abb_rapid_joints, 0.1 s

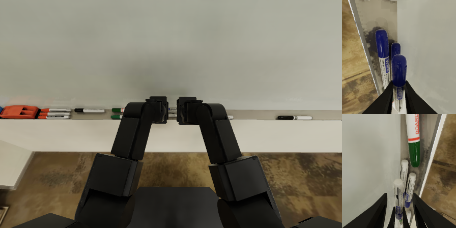R joints -12 -8 14 -90 -115 -66 -24, 548 -16 78, 54 21 -81, -83 0 -55, 38. L joints 13 5 -12 88 113 66 20, 559 60 65, 54 -17 -82, 83 0 55, 17. Torso joints 0. Base. Camera 218 26 622, 50 0 -87, 0 -100 0
T_ROB_R: MoveAbsJ [-11.7,-8.1,13.9,-89.9,-115.2,-65.6,-23.5], vmax, fine, tool0;
T_ROB_R: g_MoveTo 38.1;
T_ROB_L: MoveAbsJ [12.5,4.8,-11.8,88.5,112.7,65.7,20.0], vmax, fine, tool0;
T_ROB_L: g_MoveTo 17.2;
Set_torso [0.0];
Set_base [0.0,0.0,0.0];

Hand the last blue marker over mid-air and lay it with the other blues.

T_ROB_R: g_MoveTo 37.4;
T_ROB_L: MoveAbsJ [12.4,4.8,-11.8,88.4,112.7,65.7,20.1], vmax, fine, tool0;
T_ROB_L: g_MoveTo 9.9;
